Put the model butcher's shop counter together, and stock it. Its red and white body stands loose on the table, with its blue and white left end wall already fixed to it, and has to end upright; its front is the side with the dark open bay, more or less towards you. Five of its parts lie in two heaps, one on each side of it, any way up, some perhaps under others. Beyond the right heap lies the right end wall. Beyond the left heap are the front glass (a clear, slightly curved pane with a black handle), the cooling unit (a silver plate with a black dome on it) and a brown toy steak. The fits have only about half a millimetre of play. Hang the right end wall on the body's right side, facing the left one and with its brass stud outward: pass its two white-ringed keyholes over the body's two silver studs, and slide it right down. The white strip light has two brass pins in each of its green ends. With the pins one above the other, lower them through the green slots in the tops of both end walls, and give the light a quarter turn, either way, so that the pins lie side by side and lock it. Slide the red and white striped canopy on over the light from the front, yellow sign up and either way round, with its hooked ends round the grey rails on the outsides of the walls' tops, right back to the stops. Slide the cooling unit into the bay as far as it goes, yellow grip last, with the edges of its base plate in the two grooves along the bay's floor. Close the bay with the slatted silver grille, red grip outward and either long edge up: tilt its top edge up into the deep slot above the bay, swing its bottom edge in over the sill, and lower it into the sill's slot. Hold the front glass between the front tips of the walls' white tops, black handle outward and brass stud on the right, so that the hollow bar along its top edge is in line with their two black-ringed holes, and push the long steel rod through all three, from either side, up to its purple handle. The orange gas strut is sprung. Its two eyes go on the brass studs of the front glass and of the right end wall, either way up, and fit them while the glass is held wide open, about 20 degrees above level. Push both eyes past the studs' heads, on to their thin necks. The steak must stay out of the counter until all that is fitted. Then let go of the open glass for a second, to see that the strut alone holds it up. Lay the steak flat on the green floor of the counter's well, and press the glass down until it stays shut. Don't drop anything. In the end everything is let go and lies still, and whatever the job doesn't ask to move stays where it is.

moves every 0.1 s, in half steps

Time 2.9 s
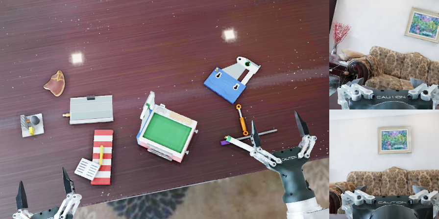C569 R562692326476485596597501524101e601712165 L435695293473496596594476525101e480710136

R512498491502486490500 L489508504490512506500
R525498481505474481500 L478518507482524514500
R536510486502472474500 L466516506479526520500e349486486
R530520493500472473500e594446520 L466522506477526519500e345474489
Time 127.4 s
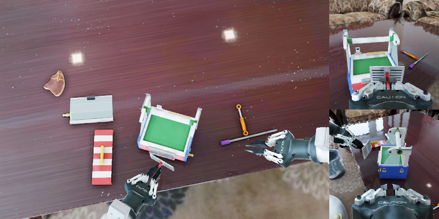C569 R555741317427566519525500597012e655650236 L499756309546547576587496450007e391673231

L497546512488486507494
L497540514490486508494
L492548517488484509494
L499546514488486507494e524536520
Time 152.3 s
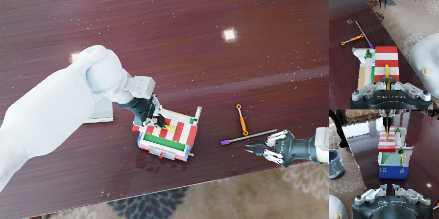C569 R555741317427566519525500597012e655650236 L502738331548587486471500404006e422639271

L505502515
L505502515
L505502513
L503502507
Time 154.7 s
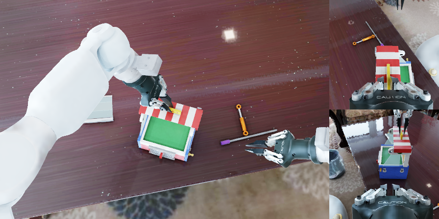C569 R555741317427566519525500597012e655650236 L506739344549586485470500404015e434646278

L499496498
L500496502
L498496501
L498496501
hold
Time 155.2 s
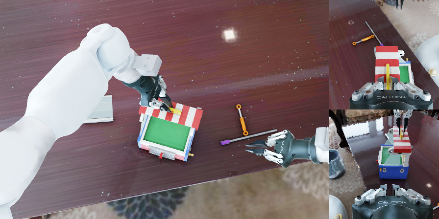C569 R555741317427566519525500597012e655650236 L506738344548586485470500404015e433645278

hold
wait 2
L487474505
L471448510
L453436518507506504500
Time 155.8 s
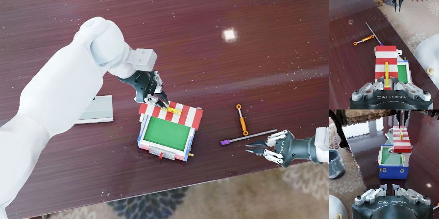C569 R555741317427566519525500597012e655650236 L501732345548587485469501405015e432642277

L442444521512514509500
L441470517515522514500
L443494517519526517500
L443506514520526519500
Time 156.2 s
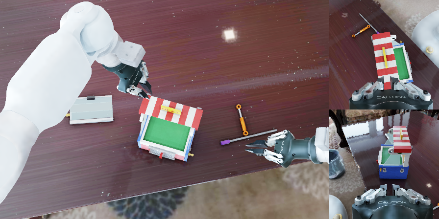C569 R555741317427566519525500597012e655650236 L490726349536593490454509412015e431636275

L445502514521526517500
L448504513519528517500
L445510514518528519500
L448516513518528519500
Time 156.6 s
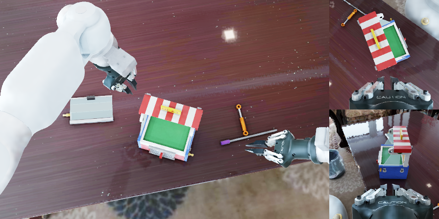C569 R555741317427566519525500597012e655650236 L478727353523597498436514425015e429631274

L448520513519528517500
L448530511519528517500
L446536510518528519500
L449544509518528519500
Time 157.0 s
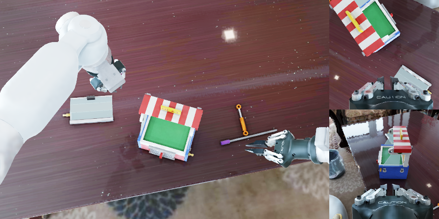C569 R555741317427566519525500597012e655650236 L467733357511599510420515442015e426630271

L449550509519528517500e472514487
L471534501510516511500e479516491
L478538499508514508500
L469544511516522512500
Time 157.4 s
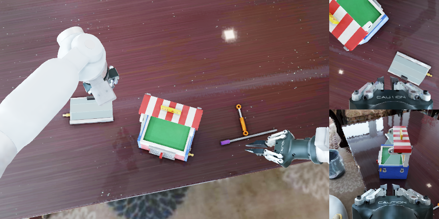C569 R555741317427566519525500597012e655650236 L460740360504598521411513456015e422632270

L465546500510516511500
L467550499508514510500
L467552511514520511500
L465556502509518512500
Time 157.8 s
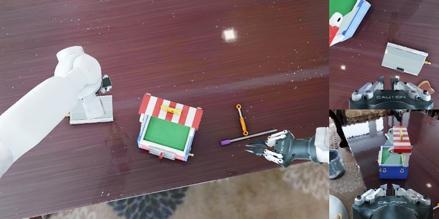C569 R555741317427566519525500597012e655650236 L452750362499596529405508469015e419635269

L465556500509516512500
L467552509512518511500
L465556500510516511500
L478532497505508505500
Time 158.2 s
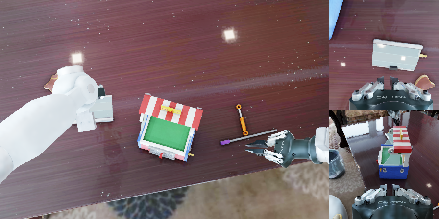C569 R555741317427566519525500597012e655650236 L446759364496593537402503480015e418639268

L486524499503508505500e491518496
L485524505505510505500
L484530500505508505500
L483520502505506505500
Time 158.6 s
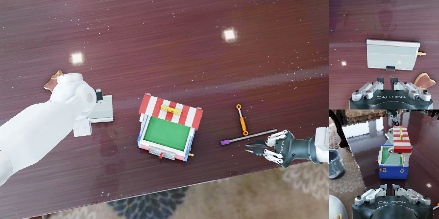C569 R555741317427566519525500597012e655650236 L443763365495591542401500487015e416642268

L486518499503504503500
L488518499501504502500
L490518498501504504500
L490516500503504505500
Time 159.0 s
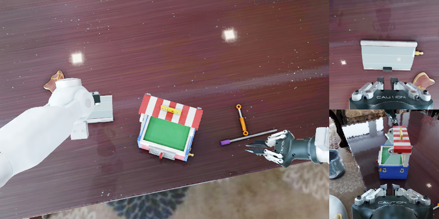C569 R555741317427566519525500597012e655650236 L441765365494590544401498490015e416643268

L492516500503504503500
L495514497
L495508497
L496504499
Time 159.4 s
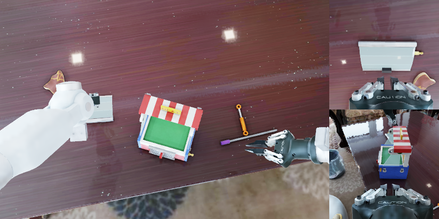C569 R555741317427566519525500597012e655650236 L441767365494589545400498491015e416644268

L496504499
L499504498
L499504498
hold
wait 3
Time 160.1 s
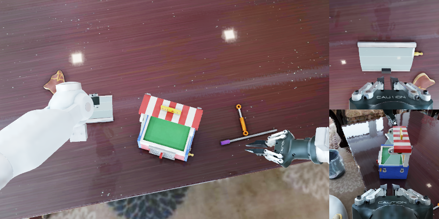C569 R555741317427566519525500597012e655650236 L440767365494589545400498491015e416645268

L498520510500500500529
L498536518502500500529
L499532514502500500521
L497524514500500500506
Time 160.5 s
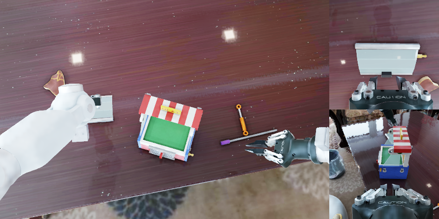C569 R555741317427566519525500597012e655650236 L440773367494589545400498491042e418649270

L496520516
L499522512
L500516510
L500512510
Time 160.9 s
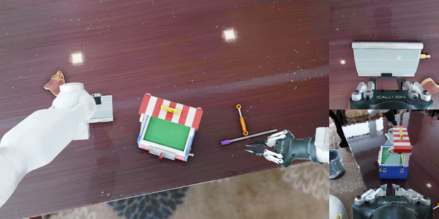C569 R555741317427566519525500597012e655650236 L440777370494589545400498491043e421652271

L500512508
L500512508
L501512506
L501510506
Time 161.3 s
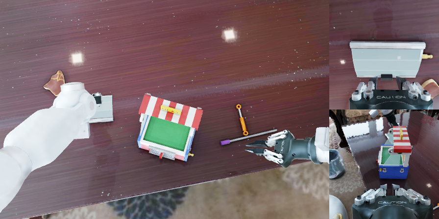C569 R555741317427566519525500597012e655650236 L439780371494589545400498491043e422655272

L501506504
hold
hold
hold
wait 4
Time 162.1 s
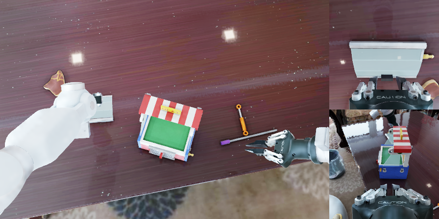C569 R555741317427566519525500597012e655650236 L439780371494589545400498491043e423655272

L500498500502500500460
L500498500502500500460
L499500498500500500468
L496500499500500500475
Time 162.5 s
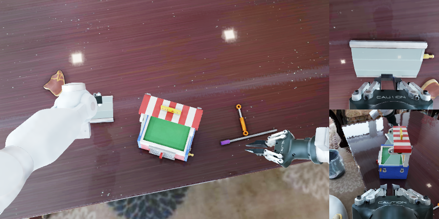C569 R555741317427566519525500597012e655650236 L440780371494589546400498491026e423655272

L496500499500500500475
L496500499500500500475
hold
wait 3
L500478500
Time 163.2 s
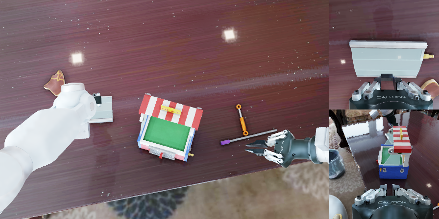C569 R555741317427566519525500597012e655650236 L439780371494589545400497491026e422654272

L500458500
L501438496502508500490
L504434484500518500490
L499462471498528500490
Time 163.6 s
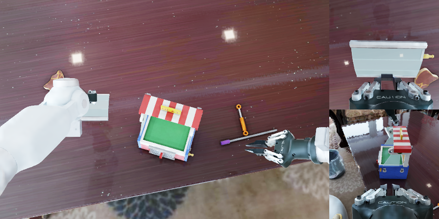C569 R555741317427566519525500597012e655650236 L439769369497589546400497501026e417646269

L496490466500534498490
L492510455498536500490
L493506459500536500490
L496500466500536500490e473492475
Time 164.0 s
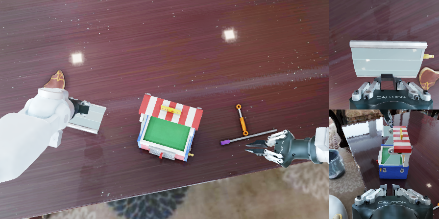C569 R555741317427566519525500597012e655650236 L437769361510589545404497527026e411642264

L492504463500536500490e475496476
L494504466500534498490
L494502466500536500490
L491500467500536500490
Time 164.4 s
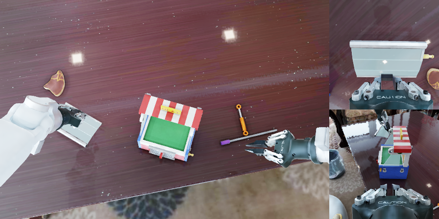C569 R555741317427566519525500597012e655650236 L436771353522589540415497552026e408641260

L489500467500536500490
L487502468500534500490
L487502468502534500490
L486502470502536500490
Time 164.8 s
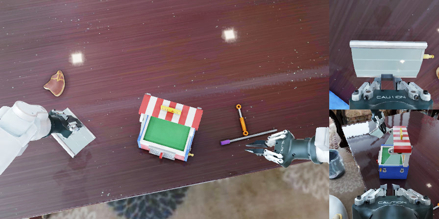C569 R555741317427566519525500597012e655650236 L434772345532589533432497573026e406640259

L487502468500536500490
L488502471500534500490
L489504469500534500490
L489504467500536500490
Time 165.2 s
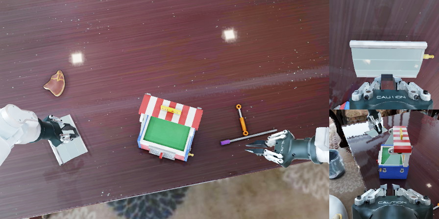C569 R555741317427566519525500597012e655650236 L432773338539589523454498589026e406640259

L489502469502536500490
L490502473502534500490e496510499
L493502476500528500490
L495500485500520500490
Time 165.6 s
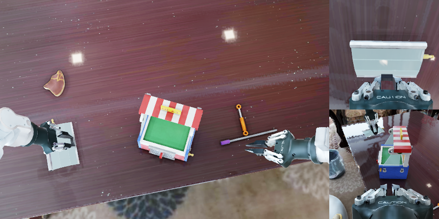C569 R555741317427566519525500597012e655650236 L430773331543589513475498597026e406642259

L497498495502510500490
L499500496502510500490
L502500492500514498490
L498502489500514500490
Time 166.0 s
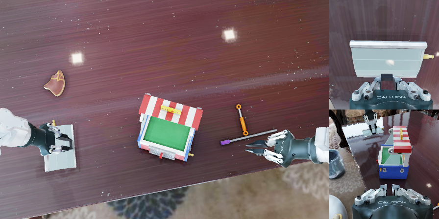C569 R555741317427566519525500597012e655650236 L430774329544589510483498599026e406643259

L498502491502514500490
L500500490500514500490
L499500494500510500490
hold
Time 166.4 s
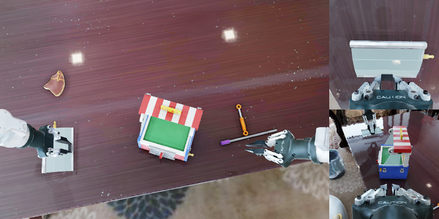C569 R555741317427566519525500597012e655650236 L429774327545589506491498600026e407643259

L503498505
L503498505
L503498505
L503498503
L503498503
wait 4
L502510500
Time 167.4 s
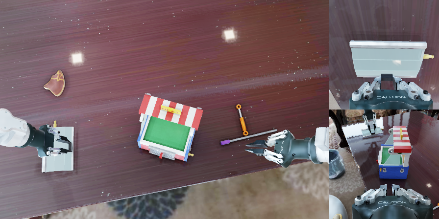C569 R555741317427566519525500597012e655650236 L429774327545589506492497600026e407644260

L502518500
L500520498
L500516502500498500490
L499512504
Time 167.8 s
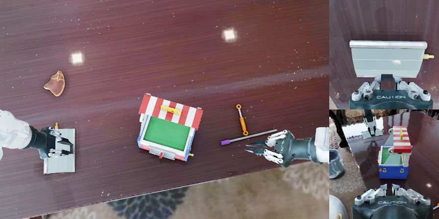C569 R555741317427566519525500597012e655650236 L430778327545589506491498600026e407646260

L500512502
L499512504
L500512502
L500506502e494510492
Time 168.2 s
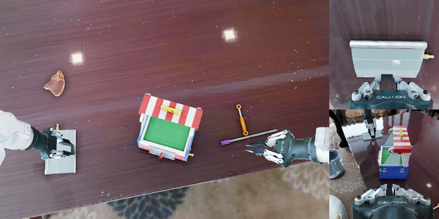C569 R555741317427566519525500597012e655650236 L430780327545589506491498600026e408648261

Le492506492
hold
L494502499
L494502499
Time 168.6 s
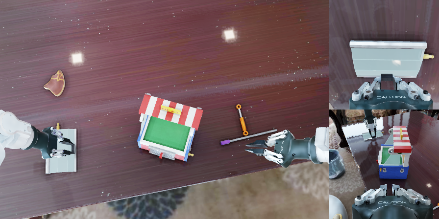C569 R555741317427566519525500597012e655650236 L430780327545589506491497600026e407649260

L497502497
hold
hold
hold
hold
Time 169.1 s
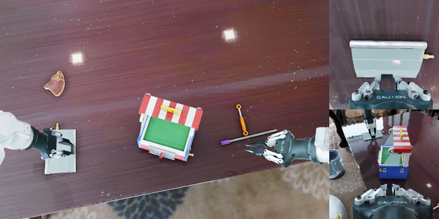C569 R555741317427566519525500597012e655650236 L430780327545589506491498600026e407649260

L500500500500500500514
L500500500500500500509
L500500500500500500507
hold
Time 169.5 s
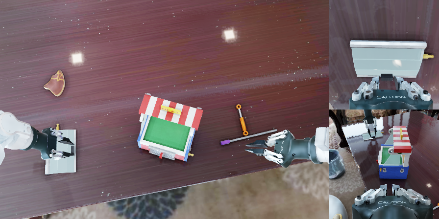C569 R555741317427566519525500597012e655650236 L430780327545589506491498600034e407648260

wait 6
L488472499
L476446498
L475436500500500510500
L485446492497500520500
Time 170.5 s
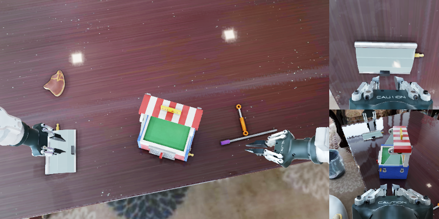C569 R555741317427566519525500597012e655650236 L425770327540591507490497599034e406641258

L508468494498500526500
L518494494497500532500
L527506488494504534500
L524502493494504534500
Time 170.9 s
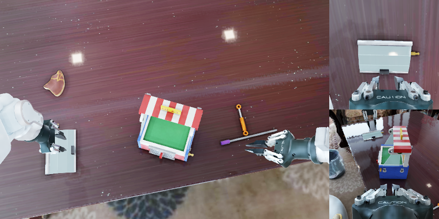C569 R555741317427566519525500597012e655650236 L427767328517598505490497599034e411629261

L520502494494502536500
L520502494496502536500
L520500494496502534500e554484533
L518500494494502534500e555492535
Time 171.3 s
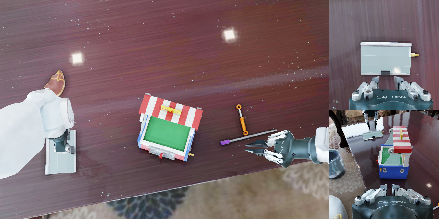C569 R555741317427566519525500597012e655650236 L429767327491600502491497600034e422624268

L516500500497502520500
L516502500498502518500
L507502497498498528500
L519504498497502520500
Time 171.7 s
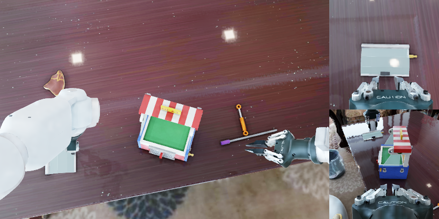C569 R555741317427566519525500597012e655650236 L432767327475597501491497600034e432624273

L517504498497502520500
L508500500498498528500
L516502502497502520500e544516523
L506502501498500508500e511510507
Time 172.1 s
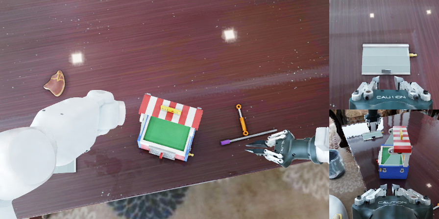C569 R555741317427566519525500597012e655650236 L434767327461592499492498600034e441626277

hold
hold
hold
hold
L492522498500500500510
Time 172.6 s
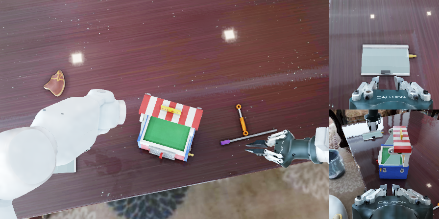C569 R555741317427566519525500597012e655650236 L434768327461592499492497600035e440627278

L486538497500500500510
L486538497500500500507
L485526503
L487522503
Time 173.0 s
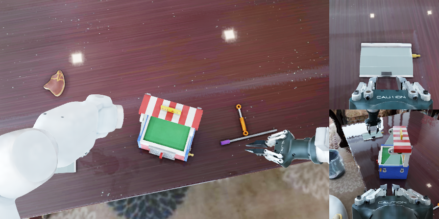C569 R555741317427566519525500597012e655650236 L432775327461592499492498600043e440632279

L488522499
L490518500
L491510502
L491508502
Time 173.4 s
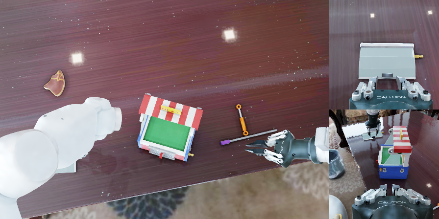C569 R555741317427566519525500597012e655650236 L430778327461592499492498600043e439635279

L491512502
L492514500
L492514500
L493508503
